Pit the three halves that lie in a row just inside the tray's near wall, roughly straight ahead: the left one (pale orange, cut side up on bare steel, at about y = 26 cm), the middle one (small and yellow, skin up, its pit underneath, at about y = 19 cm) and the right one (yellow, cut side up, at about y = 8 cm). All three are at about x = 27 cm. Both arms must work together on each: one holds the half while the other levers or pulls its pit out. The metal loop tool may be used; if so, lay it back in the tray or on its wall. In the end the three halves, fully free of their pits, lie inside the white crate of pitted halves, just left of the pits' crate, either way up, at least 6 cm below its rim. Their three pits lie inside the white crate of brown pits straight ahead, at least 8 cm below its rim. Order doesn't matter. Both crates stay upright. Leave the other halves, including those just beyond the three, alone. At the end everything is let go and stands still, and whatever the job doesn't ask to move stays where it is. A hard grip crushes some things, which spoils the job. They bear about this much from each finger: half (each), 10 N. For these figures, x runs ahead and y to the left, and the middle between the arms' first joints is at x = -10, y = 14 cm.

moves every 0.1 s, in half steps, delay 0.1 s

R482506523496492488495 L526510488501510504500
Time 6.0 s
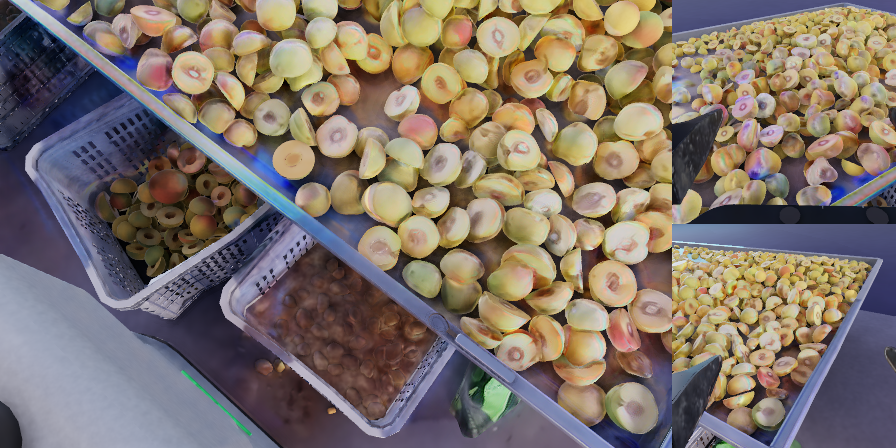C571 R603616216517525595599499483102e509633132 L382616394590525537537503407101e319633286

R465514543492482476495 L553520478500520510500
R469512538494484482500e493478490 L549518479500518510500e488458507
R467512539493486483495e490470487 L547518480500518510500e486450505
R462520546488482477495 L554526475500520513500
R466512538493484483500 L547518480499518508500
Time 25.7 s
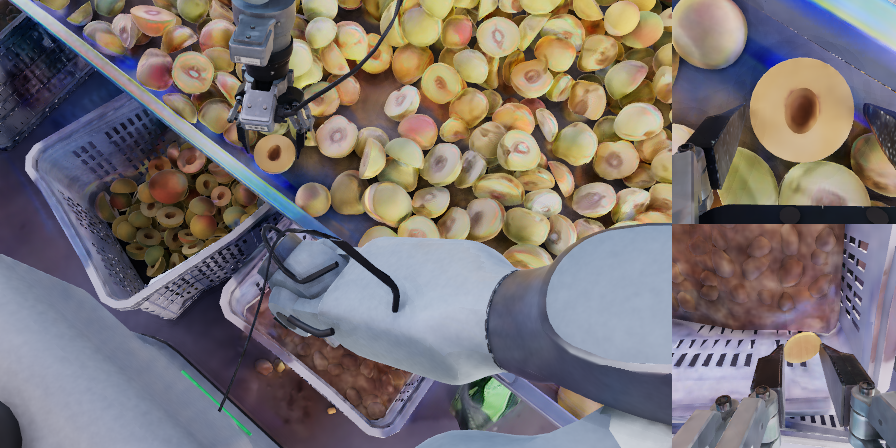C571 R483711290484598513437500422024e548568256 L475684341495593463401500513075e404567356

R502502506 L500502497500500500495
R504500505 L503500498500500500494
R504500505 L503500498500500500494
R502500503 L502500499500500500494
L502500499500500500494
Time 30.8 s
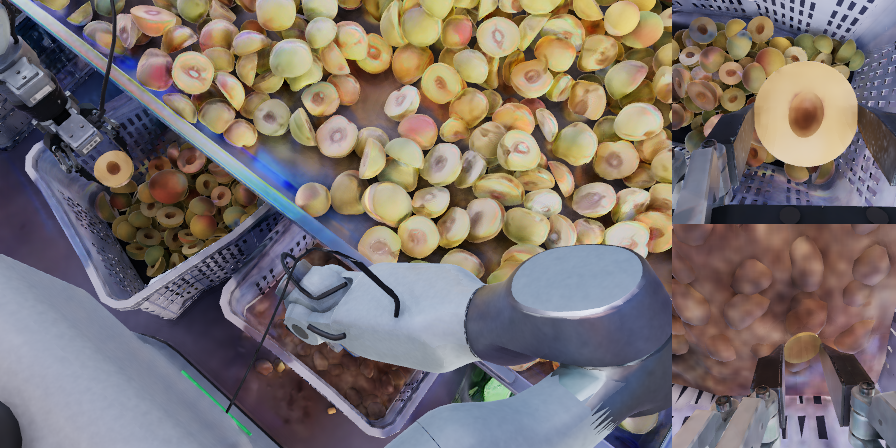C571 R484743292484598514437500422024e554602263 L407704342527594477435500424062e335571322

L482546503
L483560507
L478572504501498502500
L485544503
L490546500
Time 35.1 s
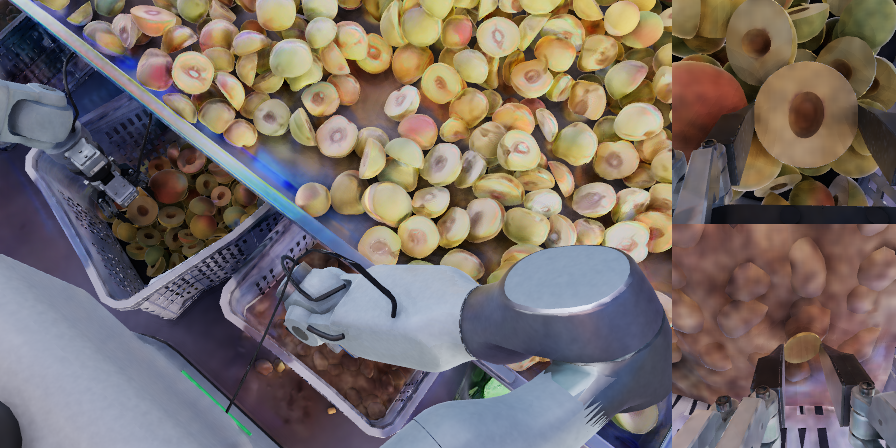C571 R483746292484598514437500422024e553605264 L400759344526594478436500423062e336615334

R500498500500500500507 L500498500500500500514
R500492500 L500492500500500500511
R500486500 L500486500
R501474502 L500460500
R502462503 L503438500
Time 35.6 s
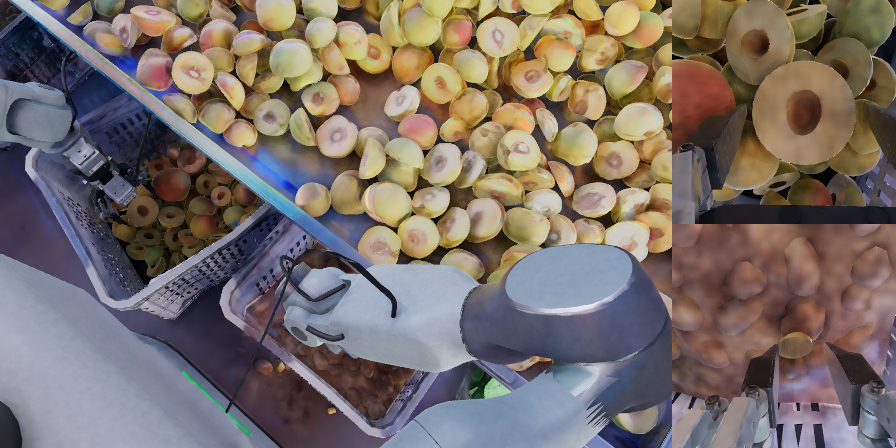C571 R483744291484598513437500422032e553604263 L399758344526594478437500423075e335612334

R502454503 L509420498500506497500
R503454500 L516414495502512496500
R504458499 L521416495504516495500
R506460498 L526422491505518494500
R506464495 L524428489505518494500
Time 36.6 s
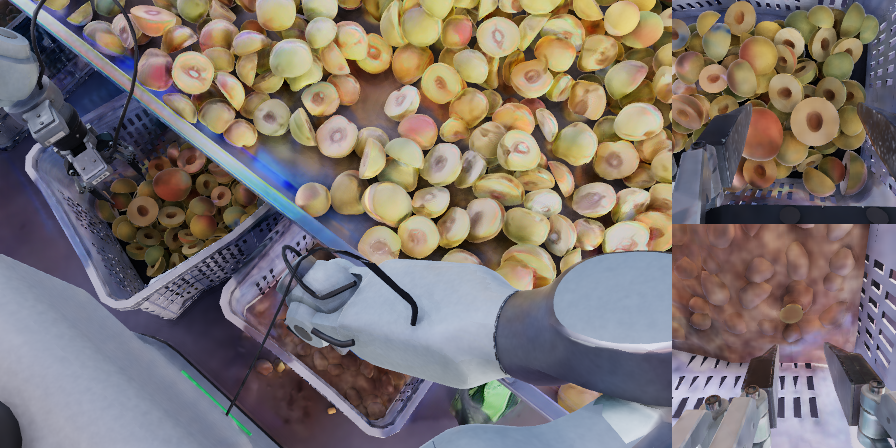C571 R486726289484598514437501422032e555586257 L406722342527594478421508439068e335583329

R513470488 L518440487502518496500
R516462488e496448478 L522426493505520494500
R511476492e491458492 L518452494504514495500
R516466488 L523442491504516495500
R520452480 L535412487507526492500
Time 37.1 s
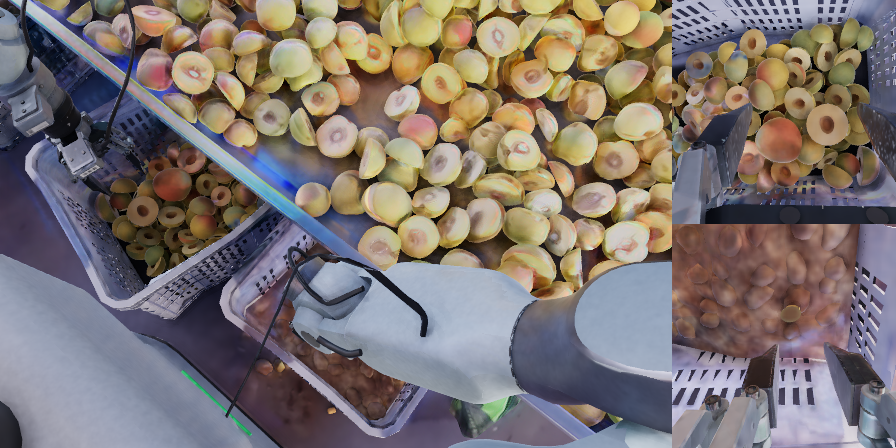C571 R488719287484598514437500422032e555577252 L409709339527593476414512450068e337573326

R527440480 L553398488510530490500e510442470
R526440478e488424447 L560402483508530491500e511456477
R526440478e481422444 L567408480507530492500
R527440480503500500500 L574412483508530491500
R525442484505500504500 L578414485510532493500
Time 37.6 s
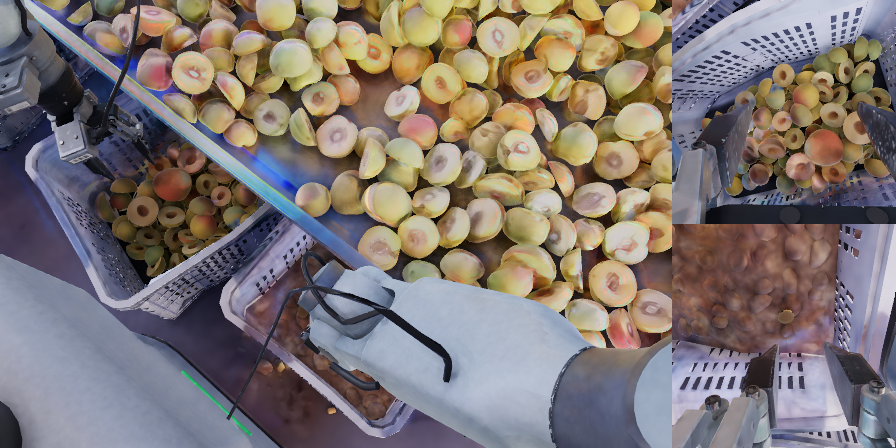C571 R494705281483598513437500422032e554562239 L423686336527593475406520473068e338564321

R524442485505500506500 L580416483510532493500
R522442486506500508500e489454404 L585426487508532494500
R522444489510502510500e487462398 L586436491508532497500
R518450491510502510500 L583452498507530500500
R514456492510502510500 L576468501507528502500
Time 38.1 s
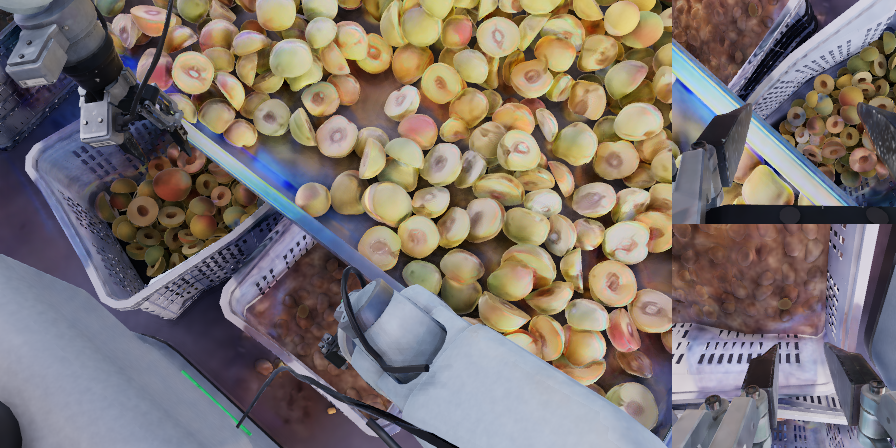C571 R499691277476595519437499422032e552552216 L442668333523594474403525501068e344567330

R514464495509502508500 L564480502504526505500
R511464494510502510500 L562484504504526505500
R512462496511500512500 L568486507504526505500e603462538
R512464496510500510500 L566488506504524505500e595478534
R515462497510502510500 L568494504505526506500
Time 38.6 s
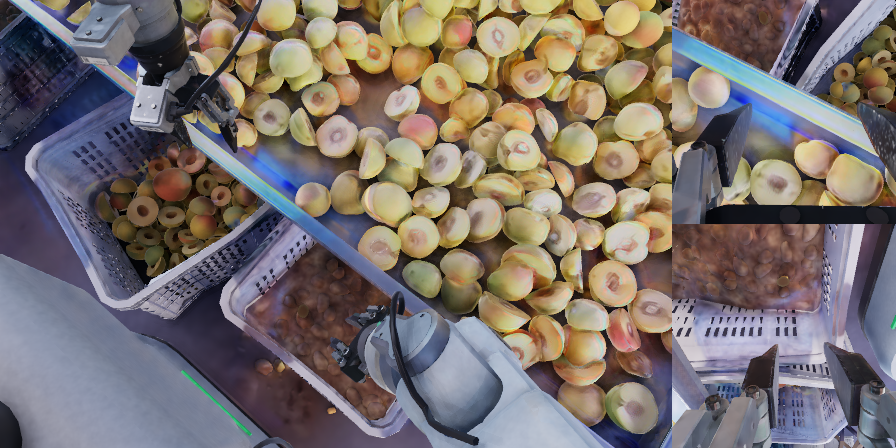C571 R501682275467591526438500422032e551552194 L459663334514595474405520524068e368555340

R516458498512502513500 L572500499506528508500
R516466501510502510500 L560500498505522506500
R517464500510502510500 L557512493503524508500e584514530
R518456497512502513500 L562524489504530509500e595528534
R517466500510502510500 L552520486504524505500
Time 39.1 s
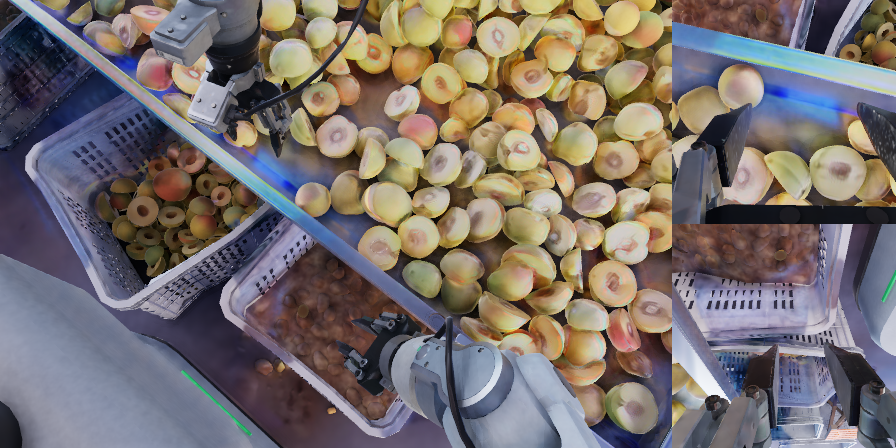C571 R503672273457584533438499422032e547555177 L474664334501597477412512545068e392552346

R517468500509502508500 L548524484504522505500
R515464497510502510500 L545532484505522506500
R517466500510502510500 L543534481505522506500e573534518
R513480500506502505500 L524518489502514503500e534538522
R511484502505502504500 L522514486500510503500
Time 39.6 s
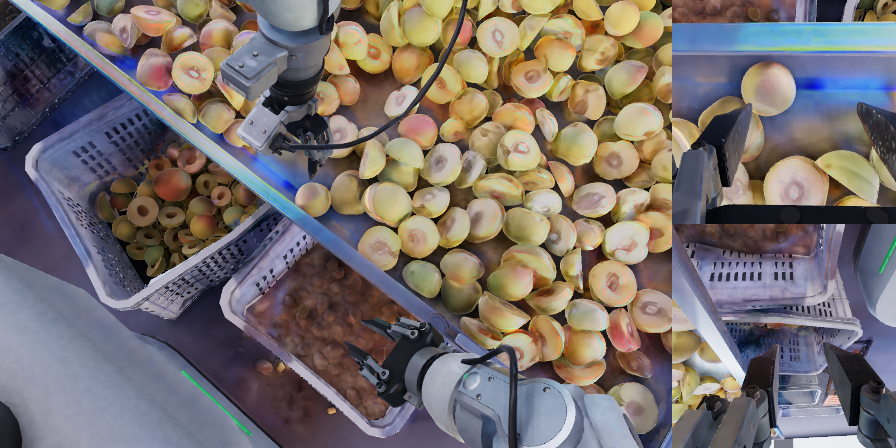C571 R506664272450577540437500422032e542558165 L484671331491598482421505562068e412557349

R506482498505500506500 L524516489502512503500
R507484500504500505500 L522516489502512503500
R508486501505502504500 L518512491501510502500e526526511
R508488501 L515510494501508502500e520528513
R507490500502500503500 L514510489500506503500
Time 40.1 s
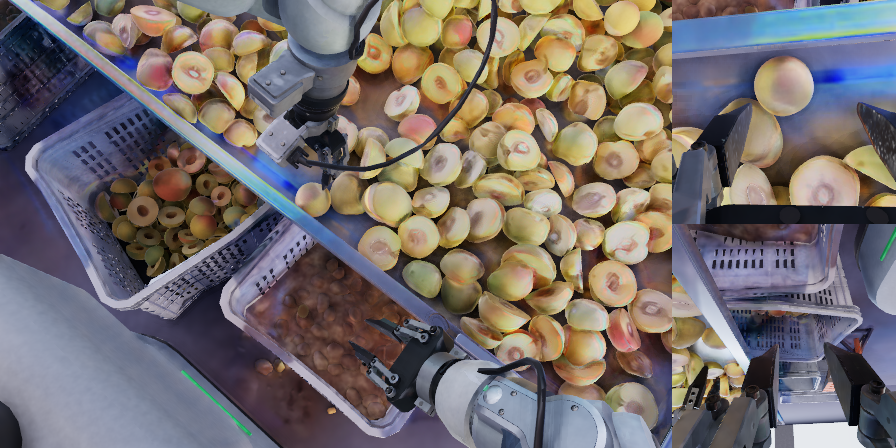C571 R507661272447573543437500422032e540558162 L489675329488598484427502568068e419561351

R506490501 L512508493501506502500
R506492501502500503500 L512508493501506502500
R506492501 L512508493501506502500
R506494501 L510506493e512516506
R504496502 L505502496e503514508
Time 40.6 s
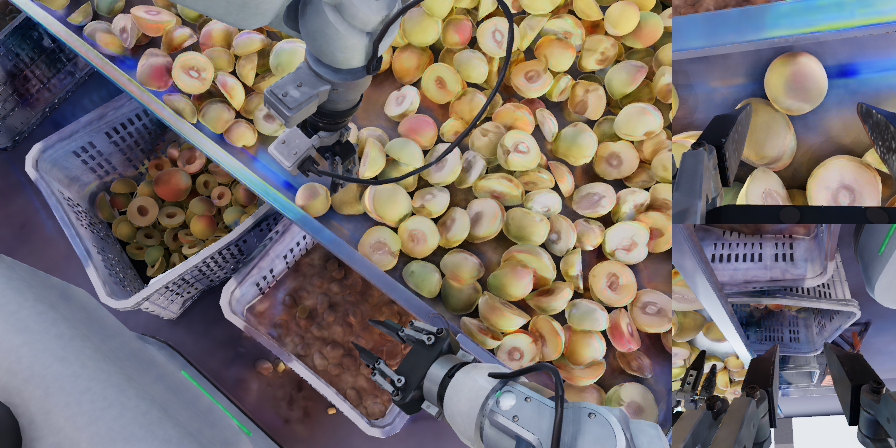C571 R507659271445571544438500422032e539559161 L492677328485598486430499571068e423564351

L502500496
hold
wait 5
L498516497
L496530495
L493536490
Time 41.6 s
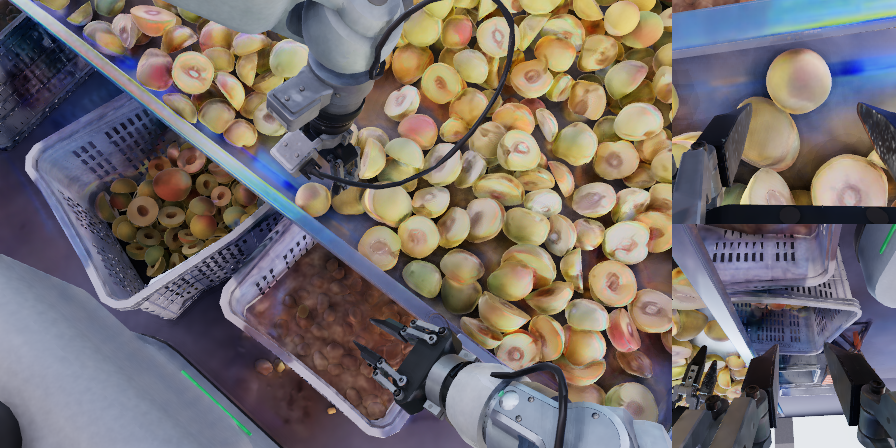C571 R508658271445571544437500422031e539559161 L492679328486598486430500572068e424566352

L491532492
L494520495
L495516496e498520511
L498518497e498522511
L497518492
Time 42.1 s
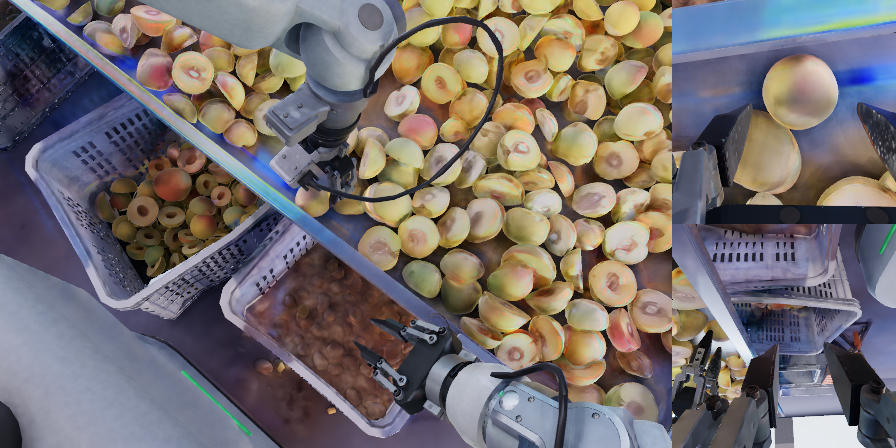C571 R508658271445571544437500422031e539559161 L491685327485598486430499572068e425570354

L498510494
L498508497
L498512497
L496514495
L496514495
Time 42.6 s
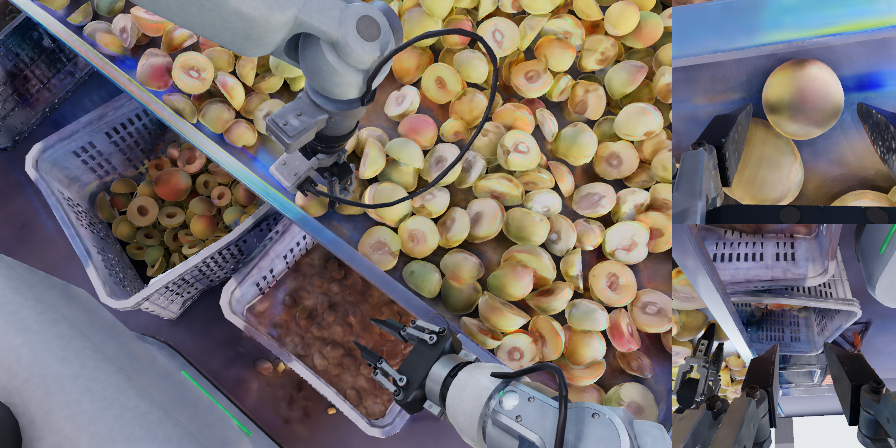C571 R508658271445571544437500422031e539559161 L491688326485598486430500572068e425573355

L498510497
L499504498500502500495e498512504
L499502498500502500495e496510505
L500500497498500501494
L499500498500500500494
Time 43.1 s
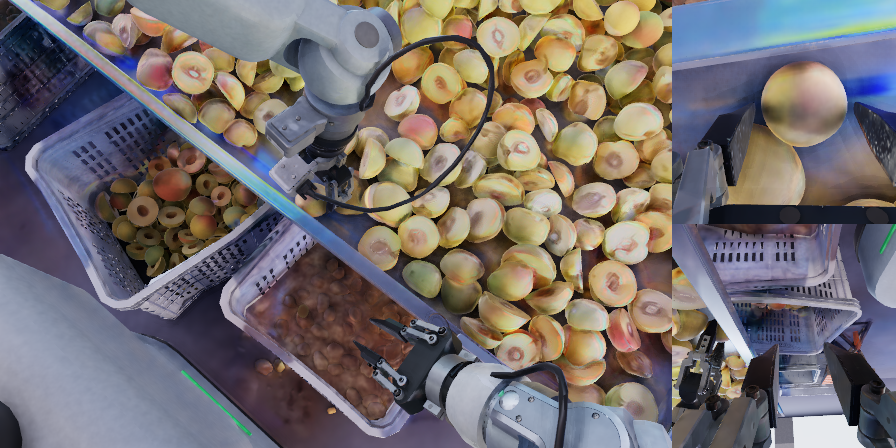C571 R508658271445571544437500422031e539559161 L490689326485598486431500572064e425575356

L500500500500500500494
L499500498500500500494
L500500500500500500494
L500500500500500500494
L500500500500500500494
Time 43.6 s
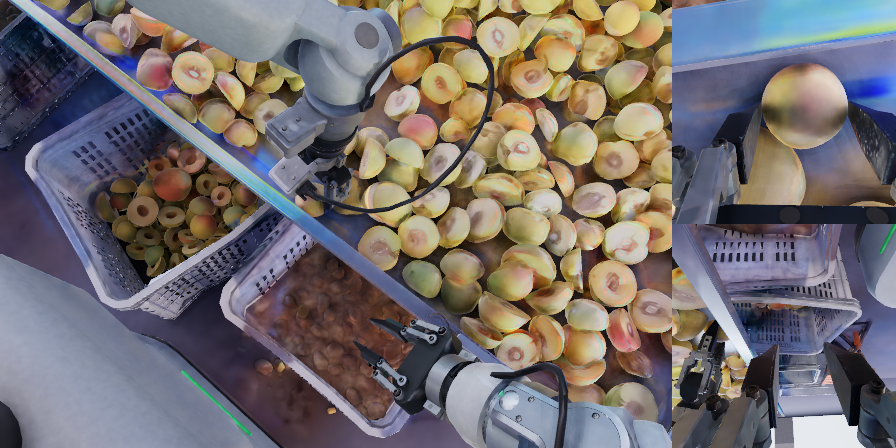C571 R508658271445571544437500422031e539559161 L490689325485598486431500572055e425575356

L500500500500500500495
L500500500500500500495
L500500500500500500495
L500500500500500500507
hold
hold
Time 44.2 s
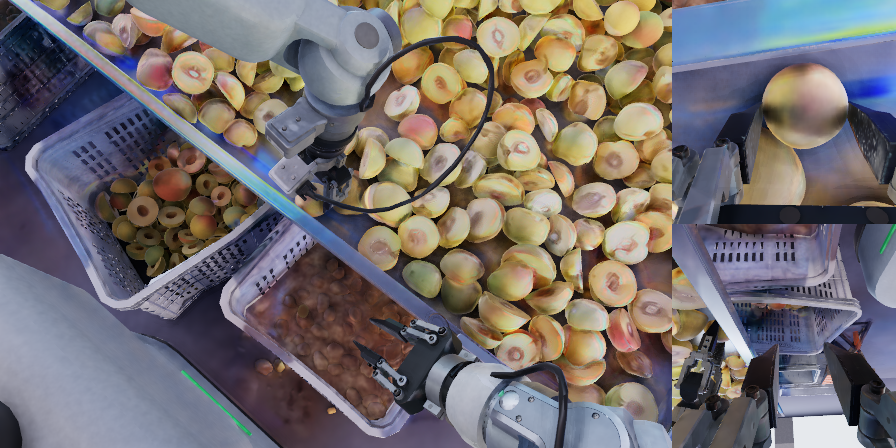C571 R508658271445571544437500422031e539559161 L490689325485598486431500572053e424574356

hold
R500492510505500506500 L498472501
R501484522508498511500 L495444504
R503482528510498513500 L498430507496496498500
R503482530510498513500 L498434504493494498500
R503484530510496513500 L496442505486488498500
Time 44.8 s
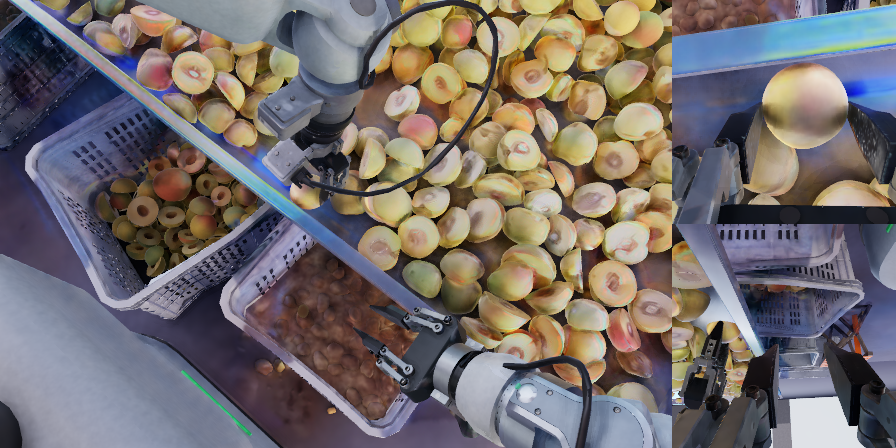C571 R508655276440564547438500421031e543564161 L489679325485597483429501571053e420570355

R504484529510496513500 L498446504482482499500
R504482529510498513500 L497452510479478498500
R503482528510498513500 L495454506475476496500
R503484528510496513500 L495458506473474497500
R503484528510496513500 L495458506472474499500
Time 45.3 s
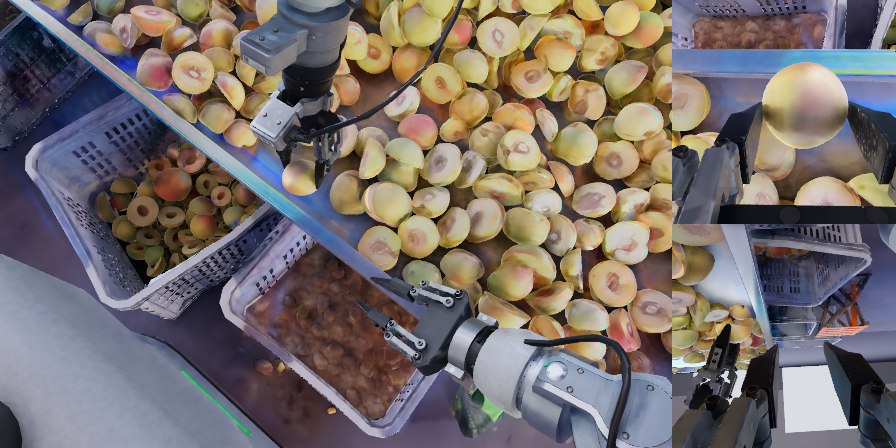C571 R508650283431552550441500419031e550573164 L487666325491592462418515556053e410569356

R503484530510498513500 L495458506472474499500
R501484529508498511500 L493458508474474499500
R502486526508496511500 L492460506474476499500
R503486528510496513500 L494458505472474499500
R503488528507496512500 L495460506472474499500
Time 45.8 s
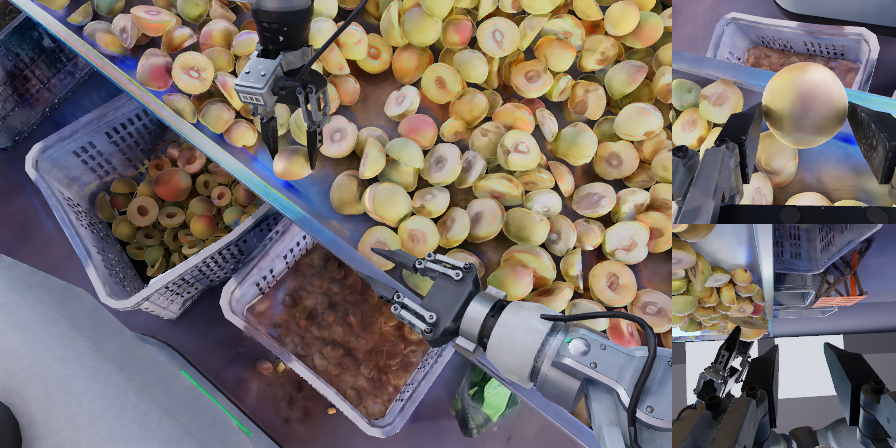C571 R508645290424539552444501417031e555576170 L486655324503579439409527531053e398572358

R503488528507496512500 L492460506472474499500
R503486528508496511500 L492462503473474500500e448534506
R503488528507498512500 L492464503473474500500e446536505
R502488526507498512500 L497466500470476497500
R502488526508496511500 L497472500472476499500
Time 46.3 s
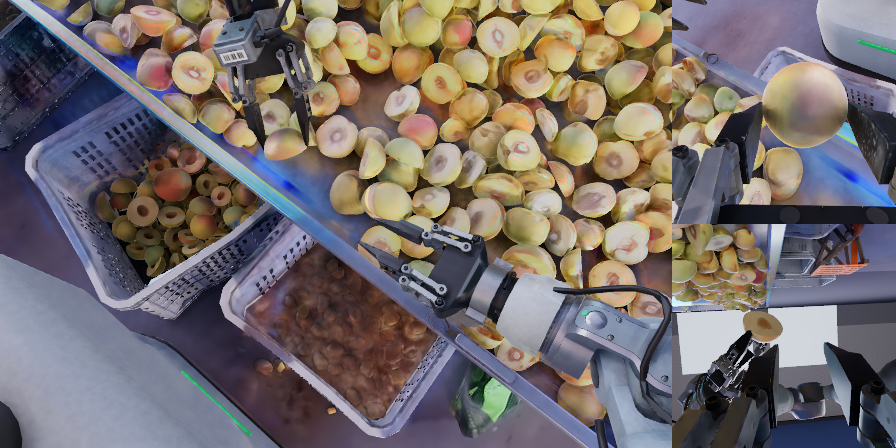C571 R509640298419526553446501416031e560576180 L484644325520561423405532501053e386579359

R501486529508496511500 L499482498472476499500
R501486529510496513500e520530530 L499488498472476499500
R502488526510496513500e521538525 L498492497470476500500
R503486528508498514500 L499492496470476500500
R497488530507498510500 L500492497471476501500
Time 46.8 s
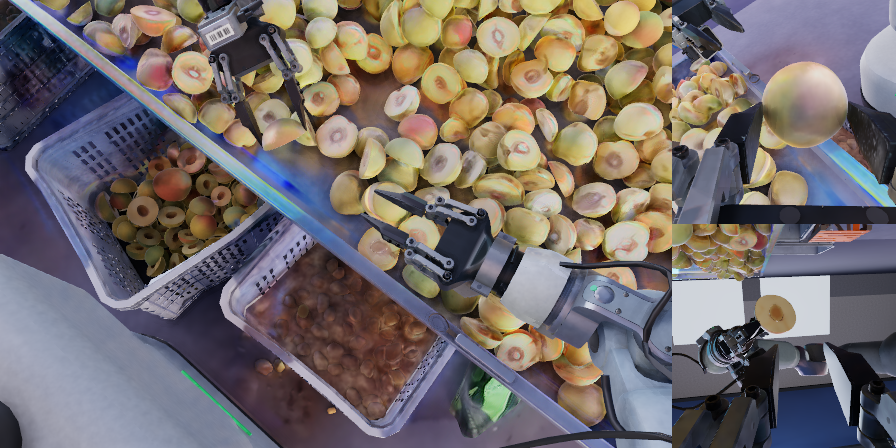C571 R509635305415512552448502414031e564581188 L484639324539539417409531472053e374586358

R489490528506496508500 L500492497470476500500e450542490
R479494528505496506500e513530525 L499492496470474500500e448544486
R470500527504498505500e513536518 L501490494470474500500
R461498529 L502488493472476499500
R450502527 L500492493472478499500
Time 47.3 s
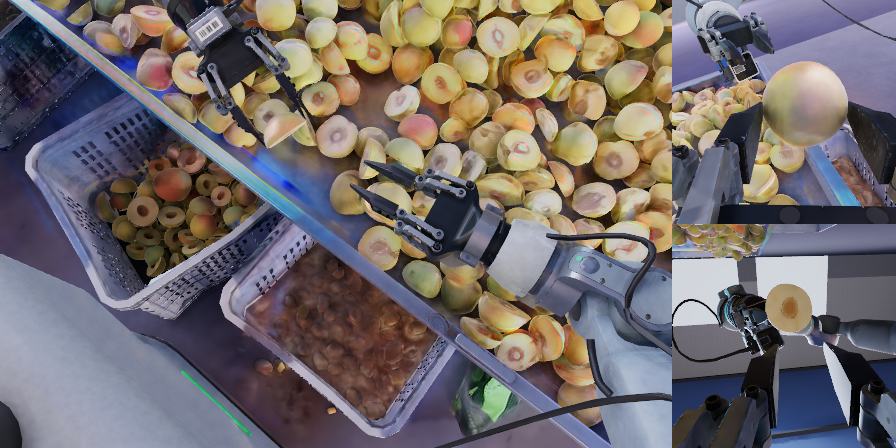C571 R505633312414504551449503414031e567585195 L486636324559517421419520445053e363594355

R447502522 L498494494472480499500
R455504516e508522514 L498494494476482501500
R464504512e508530507 L499496496481486501500
R479500508 L499496496490492500500
R480500507 L499498496492494499500
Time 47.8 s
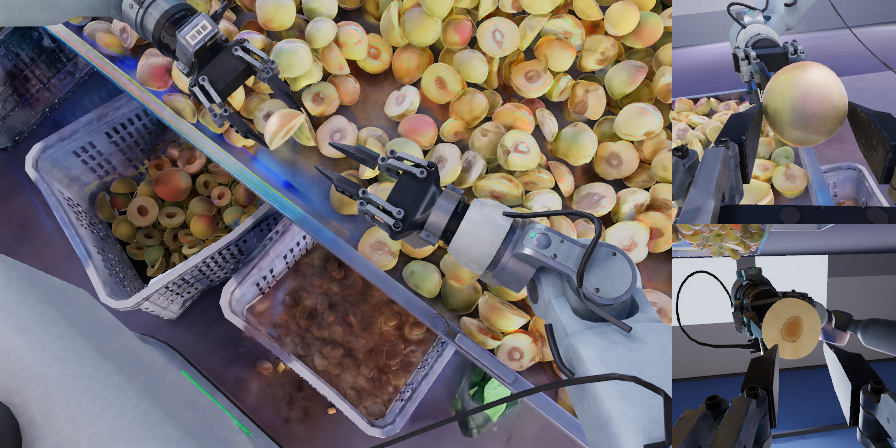C571 R496633318414504551449503414031e569588200 L486634324571502429430508430053e355598350

R480502507 L499498498490492500500
R478504504e504520502 L499500498490492500500
R481504504e504526499 L500498497492494499500
R484500505 L500498497493494500500
R484500505 L499498498493494500500e486514491
